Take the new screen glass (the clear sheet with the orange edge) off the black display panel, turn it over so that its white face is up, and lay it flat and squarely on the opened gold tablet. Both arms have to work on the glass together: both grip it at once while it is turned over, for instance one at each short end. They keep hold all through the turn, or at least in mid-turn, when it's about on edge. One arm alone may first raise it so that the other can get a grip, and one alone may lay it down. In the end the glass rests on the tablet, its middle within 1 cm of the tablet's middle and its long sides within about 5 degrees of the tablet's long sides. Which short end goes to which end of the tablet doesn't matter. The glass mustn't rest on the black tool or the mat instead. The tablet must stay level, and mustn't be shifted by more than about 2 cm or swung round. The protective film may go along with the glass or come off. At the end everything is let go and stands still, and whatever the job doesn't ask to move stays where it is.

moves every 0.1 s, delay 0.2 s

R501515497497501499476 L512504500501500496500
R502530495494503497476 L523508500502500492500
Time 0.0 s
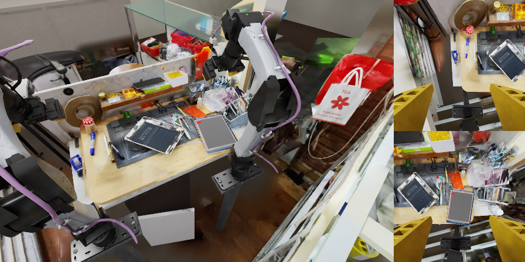C547 R523596416479589540590501544093 L388595346478588542589501545093

R502540493492504496487 L533510499503500489500
R502537493495505497477 L539507498506500488495
R501533494498505497477 L542504498508500487495
R502531495499506497488 L542504498508499487500
R502531496499506498480 L542505501508499486500
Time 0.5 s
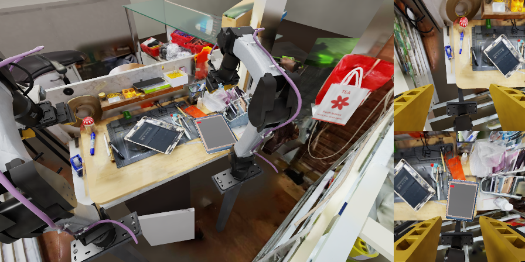C547 R524614413485595526591503542048 L397601346488590542589491544089

R502533498499506498481 L541505502508499486500
R501534497499505498490 L539505502508499486500
R501534498500505498484 L539504502508498486494
R500534499501504498484 L539504503508498486494
R500534500501504498492 L539504503508498486500
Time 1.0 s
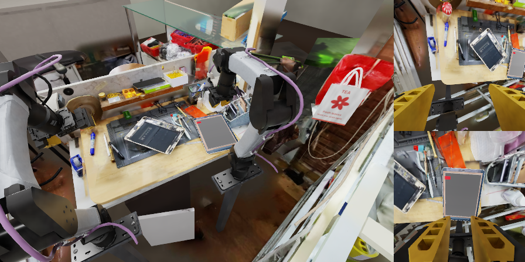C547 R525630410490598519593503537026 L411605345501589545588478543088

R500535502501504498493 L538505503508498485500
R499536503501504498493 L538505503508498485500
R499539503501503498500 L537505504508498485500
R499542504500503498495 L538504505508498485495
R499543505501502499495 L537504505508497485495
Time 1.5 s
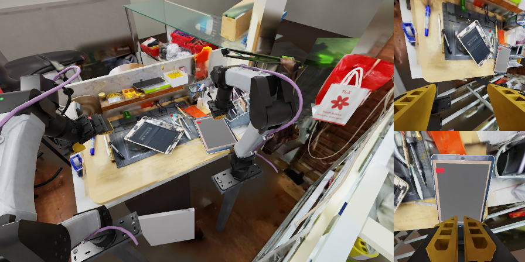C547 R525648407493599515594501533005 L426611345516586548583462541084

R499541506 L537503505508497485500
R498534506503501500500 L539504506509497484500
R498527508503501500500 L541505507509497483500
R498517509504501500500 L534502507508497485500
R498514507503501500500 L534501508508496485494
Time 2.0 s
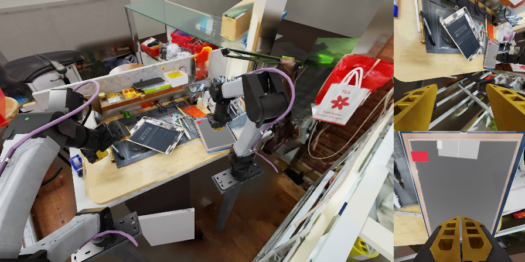C547 R526664406495599512595501532000 L442618344529581551576448538080

R499512504 L536502510509495484494
R500511502 L532502508508496486500
R500509500 L530502510508494486500
R501509497 L531501513510494485500
R502509495498501498500 L528500512509495487500
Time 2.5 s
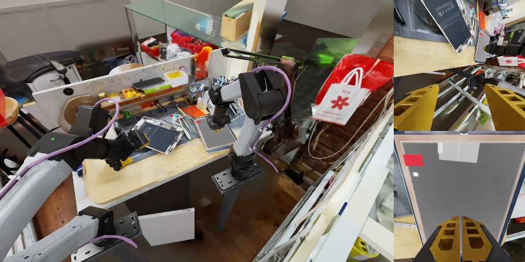C547 R525667409493598517595501532000 L456624344542574553567436536074

R504510482497501498500 L530500513509494486495
R505510470497501498500 L532498516511493485495
R505510466496501498500 L529499514510494487500
R506511458494501497500 L529499515510493486500
R508511452492501497500 L532498518511493484500
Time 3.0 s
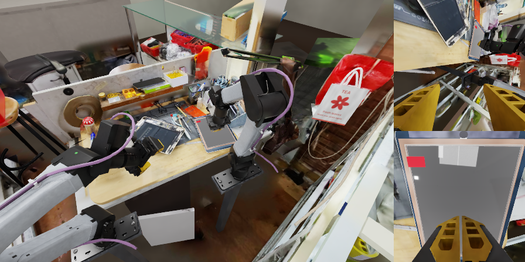C547 R524667408492597523595500532000 L469633343552567553559427534070

R509511453491502497500 L530499516509494486500
R510511450490502496500 L531501517509494485495
R511511446489502495500 L533499519510494484495
R512512447488501495500 L530497516510495485500
R514511456487502495500 L532496517510495484500
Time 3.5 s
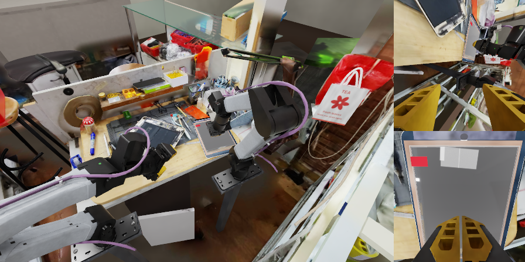C547 R524667399490596527594501533000 L481641345557559557550420533066

R514509467487503494500 L534495519511495482500
R513509471488502494500 L530495517510495484500
R513502472488501494500 L530496517510495483500
R513495472488501494500 L534493519512495482500
R512492473489501494500 L530494517511496484500
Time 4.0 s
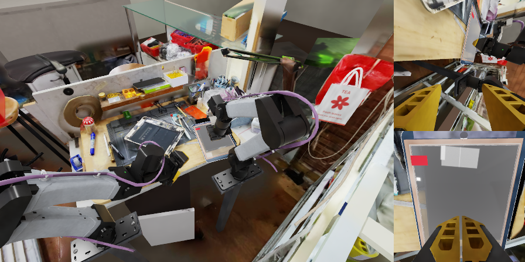C547 R524667395490596525595501532000 L492650347562552558542415531066

R509478480492501495514 L528495517510496484495
R504462489496501497506 L527492519511496483495
R501455496 L527495517510497485500
R500453498502501498500 L527498518509497486500
R502456495501501497506 L528495521510497485500
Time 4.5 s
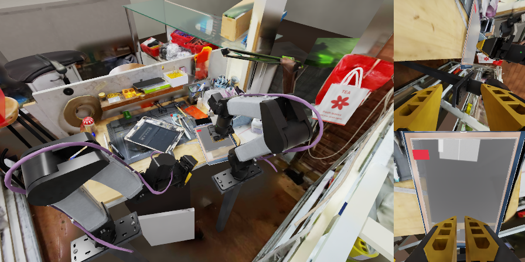C547 R525659392492598520595501532003 L500662350565547560537412530062

R503459494501501497506 L528494523510497486500
R501456498504502498514 L520487518509497488500
R500457499505502498511 L514478513508497489500
R499459500506502498506 L510475510507497490500
R502470499504502498500 L508480508506498492500
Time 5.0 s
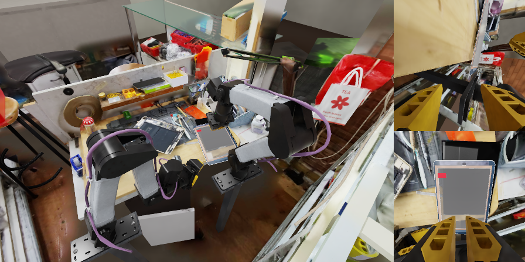C547 R522644394491596526594500533017 L506668354567541562531409527062

R503475499504503497513 L507484508505498494500
R503477499504503497513 L507486507504498495500
R501476501505502498507 L505489506503498496500
R502477502505502499500 L503494503502499498500
R503481501504502498500 L501498502
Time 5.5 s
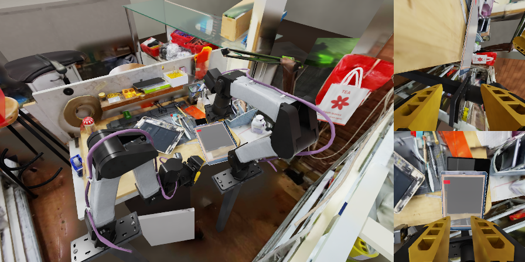C547 R521635396492594532595497532030 L508663356568534565525406523062

R503482500504502498500
R502483499504502498500
R502483500504502499500
R502483500504502499500 L500502499
R503485500503502499500
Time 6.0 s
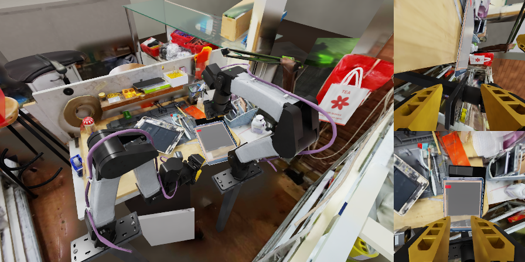C547 R520631397492593536595496532030 L509662356568533565524406523062

R504487499
R504490498
R504491497
R504491497
R504491497
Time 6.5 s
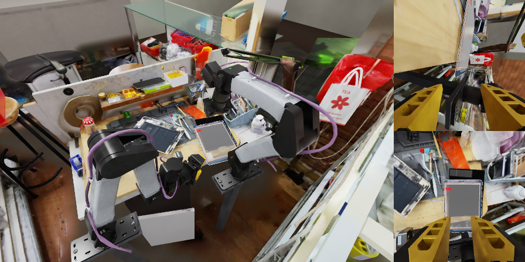C547 R519630398492592538595495531030 L509663356568533565524406523062

R504493498
R503496498
R502498498
R501498499
R500498500
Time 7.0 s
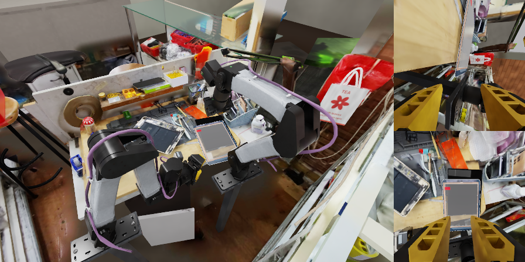C547 R520628397494592538595494530030 L509663356568533565524406523062

hold
hold
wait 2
R486492503505500499508 L506503505501500498494
R473486506509500498508 L512506510503500497494
R464481509512500498500 L518506515505500495500
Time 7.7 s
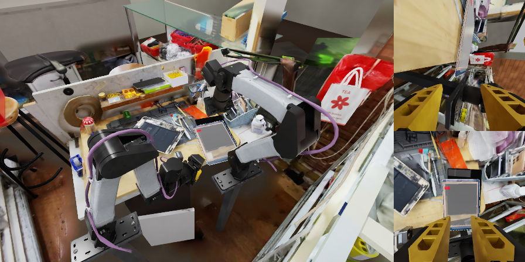C547 R520627397494592540595493530033 L509663356568533565524406523059

R477489511508504498500 L514497511505500494500
R478489514510506497508 L513490511506500493495
R473486515512506497508 L512487511506500493495
R463482515515504497505 L515491513505500494500
R462481516515505497508 L512493512504500496500
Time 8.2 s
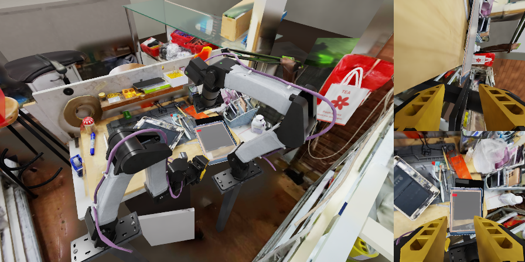C547 R507620398494586551594487533044 L514667360569530566522405521052

R464481518516506497508 L509493510503500497500
R463480518517506497505 L507494508503500497500
R476488515513505498500 L503497505
R476488514513505497508 L501499504
R473486515514505497508 L500497503
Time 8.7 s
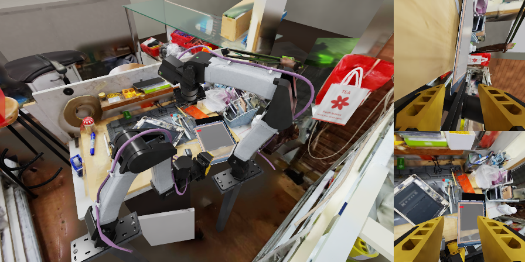C547 R491612402497576564593479530052 L519666364570526567519403519052

R462482515516503497505 L501495504
R474490512511503496500 L500495503
R475490512512504496508 L500496503
R472488513513504495508 L499496502
R464486513515503494500 L499496503
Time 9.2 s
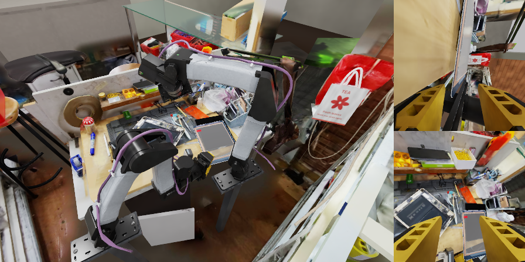C547 R480606405499567575594475525063 L519666364570526567518403518052

R476494510511503493500 L500497502
R491500508507503494500 L501497501501500499460
R501503506504503495500 L501497501501500500460
R502504504503502495500 L500497500501500500468
R502505504502502495500 L500497500501500500487
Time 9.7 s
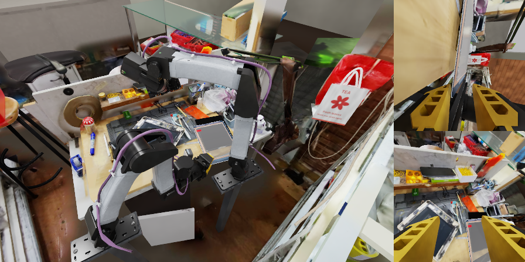C547 R470601407500558582594472521067 L519666364570526567518403518013

R501506503502502495500 L500499500
R500506503501501496500 L497510498496500503500
R500506502501501497500 L497511498496500504500
R500503501 L497511498496500504500
R487497503504500498508 L497502497496500504498
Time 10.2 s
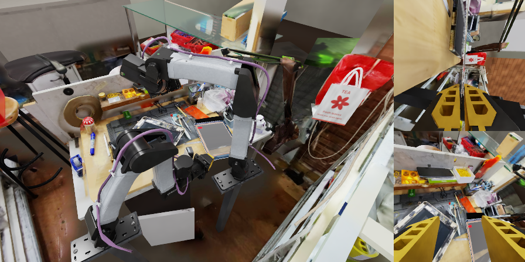C547 R471601408502556583593469519067 L520663365571520567515402514003

R473492506508500497508 L497494498496500503498
R461487508512500497505 L497484498497500503498
R473489505509500498500 L495475500498498504498
R489492503506500499500 L494464503500496504498
R500493501503500499500 L493457506501495504498
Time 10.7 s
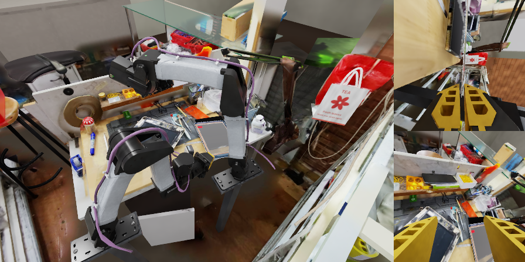C547 R460600410504549587592464516075 L520659365570524567518403516003

R501494501 L493470506501495504499
R501495500 L492468515505490506499
R500496500 L491461525509486508499
R500497500 L493462524510487507499
R500497500 L491460528512485508499
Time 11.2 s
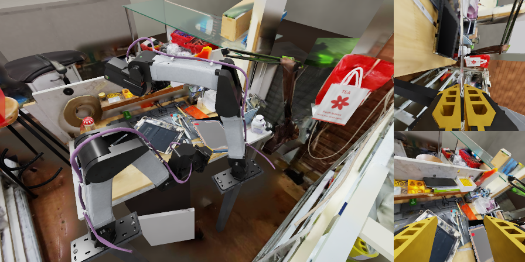C547 R460599411505546588592463514075 L517651367563532571526406520002

R500498500 L490459532515483509499
R500498500 L490456537517480510499
R500498500 L489453539519479511499
R500498500 L487458540520478511499
R500498499 L485465539519478513499
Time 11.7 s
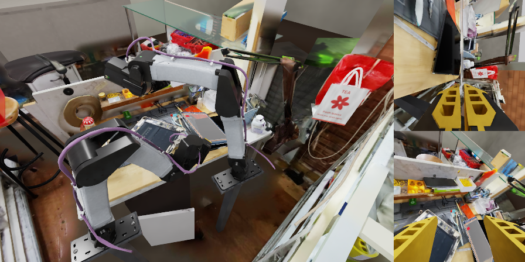C547 R460599411505546589591462514075 L514647376543536583539410519002

R501498499 L485475539517477514499
L483481538516477516499
L482481539516476515499
L480481539517476515499
L479480539517475514499
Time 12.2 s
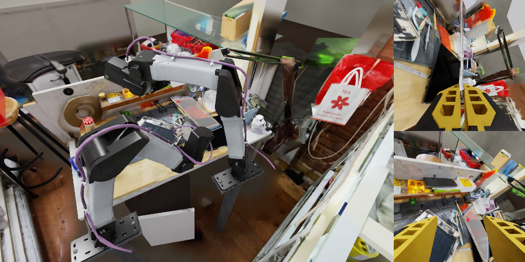C547 R460599411505546589591462515075 L510643389517529594553416516002

L479479537517476514499
L480477536518476513499
L481477536518476512499
L481479535518475512499
L479481533518475512499
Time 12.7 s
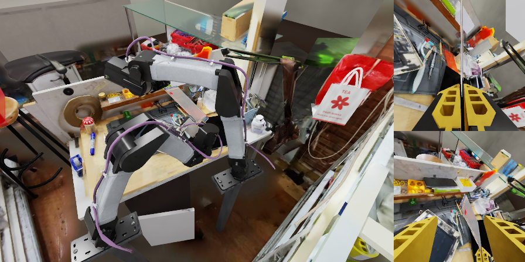C547 R460599411505546589591462515075 L505645402489517598567429520002

R501502506500501501500 L478482531517475512499
R502506511499502500500 L478482527516477511499
R502508511 L481480518513482507499
R501511514498503500500 L486479508510488503499
R501513518498504500500 L490479501508493499499
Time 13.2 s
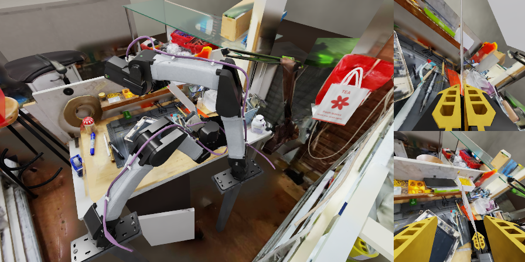C547 R460598411505546589592462514075 L501646415464497593575440527002

R500515519497504500500 L494482500507496497499
R498516516497503500500 L496487500506497497499
R495517514497502499500 L497489501505498497499
R493519514497501499500 L498490502505498497499
R493520515496501499500 L498493501504499497499
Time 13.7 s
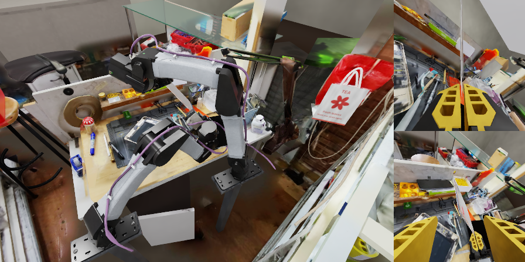C547 R463598415509546588592463510075 L499643415459493591575440529002

R493522516496501499500 L498496501503500497499
R492524515495501498500 L498499501
R491524512495501498500
R490524509495500498500
R489522508496500499500
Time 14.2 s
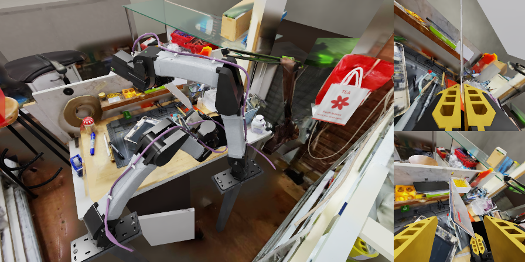C547 R464598418510546588593463508075 L498640415457491590572437528002

R490520507496500499500 L502502500
R491520507496500499500 L502502500
R491520507496500499500 L502502500
R492517506496500499500 L502501500
R494511504
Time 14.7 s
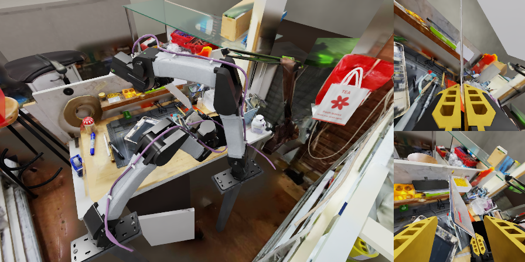C547 R463601419511547587592462509075 L498640415457491590572437528002

R497504502
R499498501
R500497501
R500497500
R501498500
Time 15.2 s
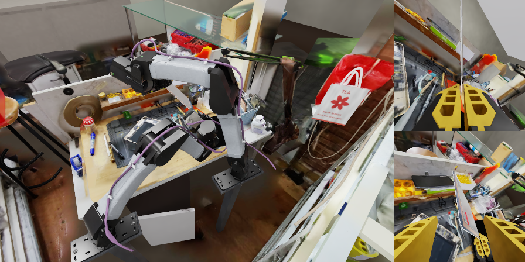C547 R461604420511550586592462510075 L498640415457491590572436528002

hold
hold
hold
hold
hold
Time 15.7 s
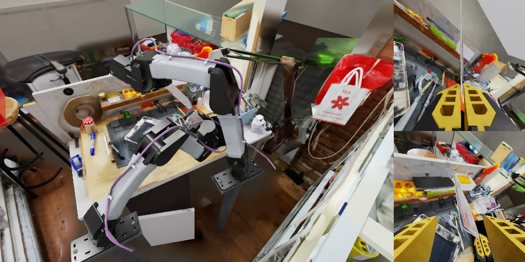C547 R461604420511550586592462510075 L498641415457492590572437528002

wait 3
R501500500498489480500
R501500500496477460500
R503498500496479465465
R504497500497486477465
R504497499498493489460
R504498499499497496460
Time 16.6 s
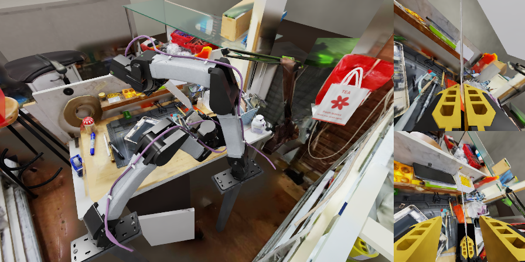C547 R461604420511550586574438526041 L498641415458492590573437528002

R504497499500498499470
R503498498500499500494
R503498498
R503498498
R502499498
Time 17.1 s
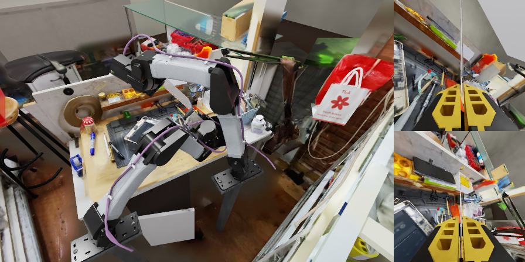C547 R462604420511549586571435528002 L498641415458492590572436528002

R508489495496502507499 L495497489496502509499
R513479492492504514499 L490494479493504516499
R519470490490506520499 L487488471490506522499
R525459488490507523499 L488477470490507523499
R530457487491508523499 L491472469491508524499
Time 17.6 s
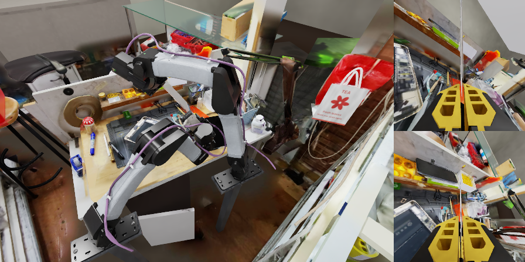C547 R462602419506557582579447531002 L493643410460493592580448530002

R532460487491509523499 L492472469491508523499
R532464486491508522499 L490473470492508523499
R531467486491508522499 L489474471492507524499
R531470485491507523499 L488473472491507524499
R531473484491507523499 L487473471491506524499
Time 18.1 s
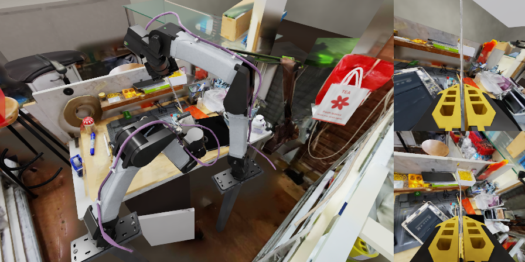C547 R472589415494567574594479528002 L488636398472495596594479527002

R531476484491506524499 L487473471491506525499
R529480483491506524499 L486474472492505525499
R527484483491505523499 L485475473492504525499
R524487483491504524499 L483475474492503525499
R521490482491503524499 L482475474492502525499
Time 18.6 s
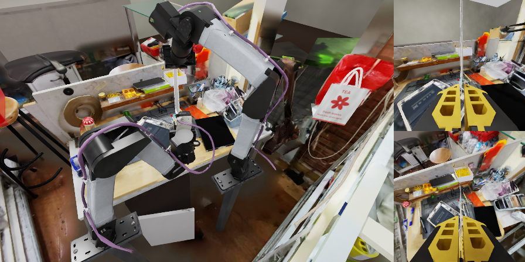C547 R485580409478571567597513519002 L483626387482498598598513518002

R520492481491502525499 L481475474492502526499
R517493481492501525499 L481474474493501526499
R515494481493501526499 L481473475493500527499
R513496480493500526499 L482472475494500527499
R511497480494499526499 L481470476495499527499
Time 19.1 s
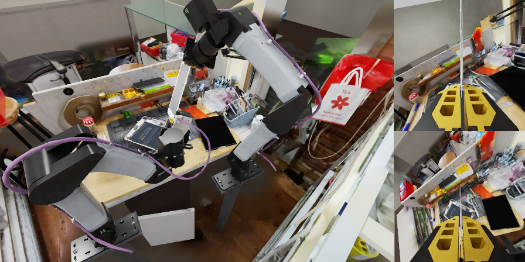C547 R498576403460566563589545508002 L479617377490503599589546507002

R501497486495498519499 L483478483497498519529
R492497493497496511499 L486486490498496512529
R487497500498496505499 L489493496499495505519
R486497502499497505499 L491495497500495502500
R487497504499497504499 L491491498502495498500
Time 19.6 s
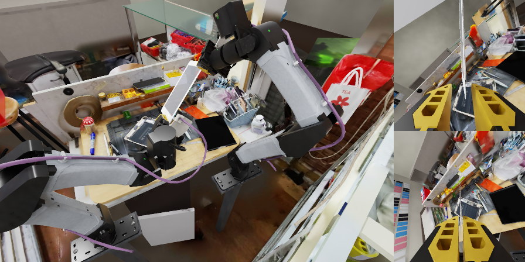C547 R504576397450560562579562504002 L477612371493506600575567501030

R487497505499498504499 L491489498503495496500
R490493504500498504499 L499480506501494496500
R492491503501499504499 L509471515499493496500
R495490503502500504499 L513471517498494496500
R497490502502500504499 L514480518496495497500
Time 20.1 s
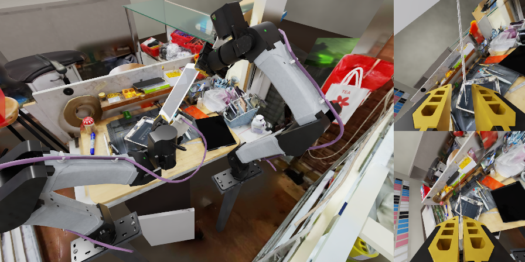C547 R502578397448562559579562504002 L477607372489506599574567504030

R501491501503500502499 L512494516494495500500
R501493499 L512497516494496501500
R501494499 L510497515494496500500
R501497499 L507500512495496500500
R502498500 L505501512496496499500
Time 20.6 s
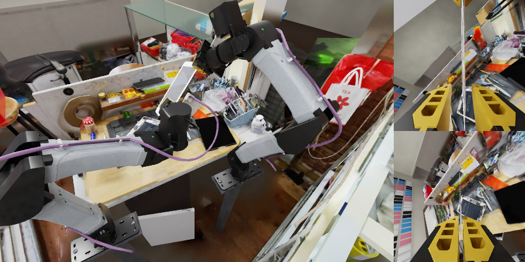C547 R500576398446560559577564505002 L483597378487509599575566504030

R502499500 L503503511497496499500
R502499500 L503502511497496499500
L503500511498496499500
L503499511498496498500
L501501509499496498500
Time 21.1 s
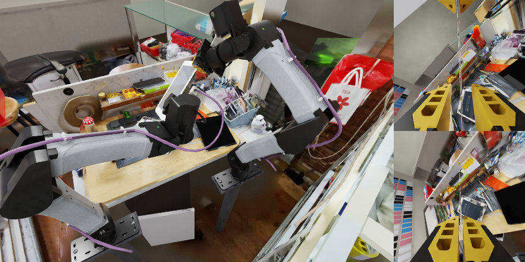C547 R500576398446560560576564505002 L486595380485513598574567503030

L500502509499496498500
L500503508499496498500
L500503508499496498471
L499503507499497498471
L498504506500497498489
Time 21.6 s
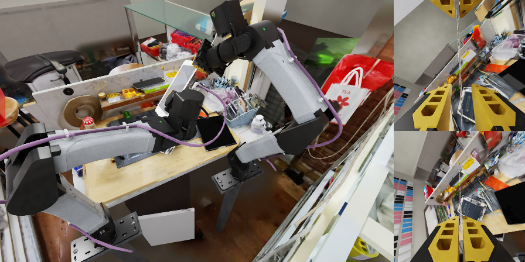C547 R500576398446559560576564505002 L487594381484514598574567503012

L499505506
L500506506
L500506506
L499505505
R499502499 L499505504
